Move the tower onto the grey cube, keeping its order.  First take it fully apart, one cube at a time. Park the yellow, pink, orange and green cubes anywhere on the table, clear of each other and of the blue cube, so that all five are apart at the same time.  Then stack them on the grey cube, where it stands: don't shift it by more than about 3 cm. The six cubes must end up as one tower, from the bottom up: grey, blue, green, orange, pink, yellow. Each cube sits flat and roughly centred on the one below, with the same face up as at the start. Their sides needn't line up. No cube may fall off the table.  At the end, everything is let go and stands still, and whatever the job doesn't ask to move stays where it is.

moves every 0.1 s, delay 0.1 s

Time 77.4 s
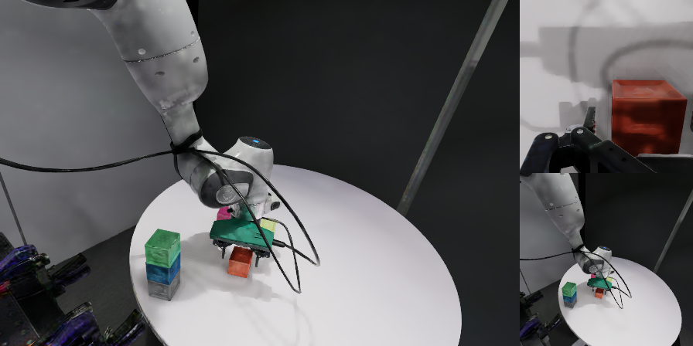C527 R504643381500600500402500520088e440491338

hold
R499498499
R499498499
R499498498
R498499499
R498499499
R498499499
R498498499
R498499499
R498499499
R498499499
R498499499
R498499499
R498499499
R498498499
R499498499
R499498499
R499498499500500500460
R500499499500500500460
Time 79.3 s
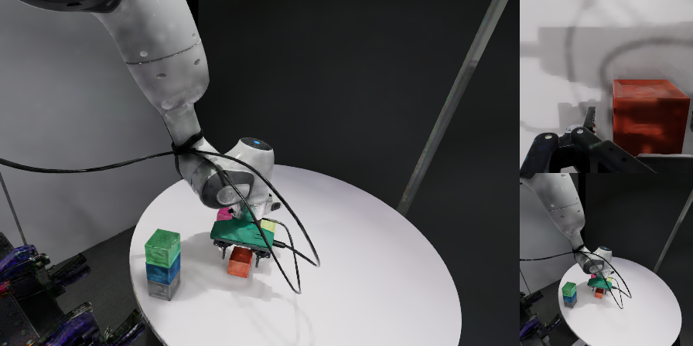C527 R505643382500600500402500520086e440492338

R500499499500500500460
R500500499500500500460
R500500500500500500460
R500500500500500500460
R500492500500500500460
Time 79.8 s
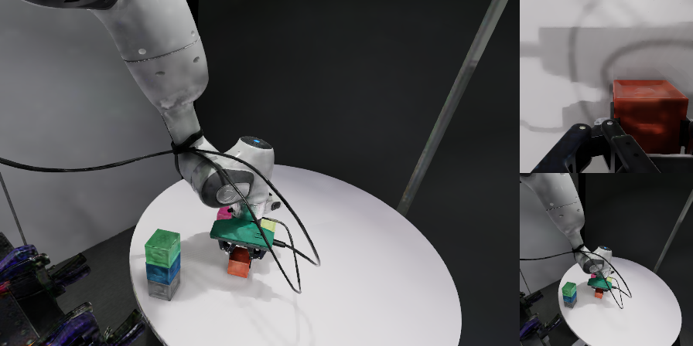C527 R504642381500600500402500520049e440491338

R500482500500500500460
R498460499500500500460
R495440498
R487423494
R479413489
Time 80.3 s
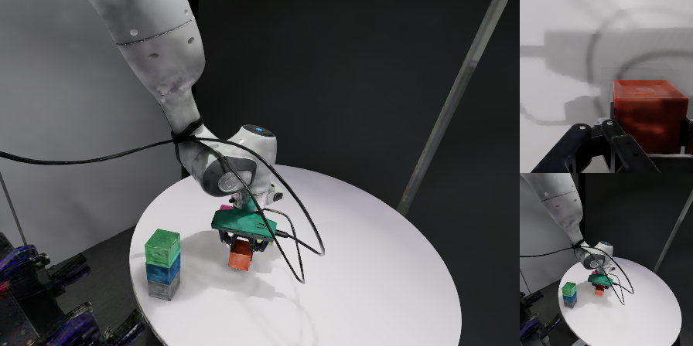C527 R505633382500600500402500520049e436485335

R466413482
R457417477
R446426471
R439434467
R432447463
